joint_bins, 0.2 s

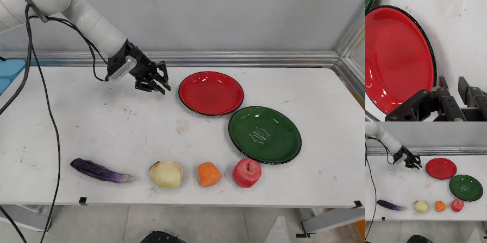R joints 31 27 173 -99 -68 -67 -106, 554 146 73, 34 -47 -81, -52 62 -58, 21. Camera 151 -165 526, 53 32 -78, 51 -86 0

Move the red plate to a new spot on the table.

124 129 130 135 132 129 115 60
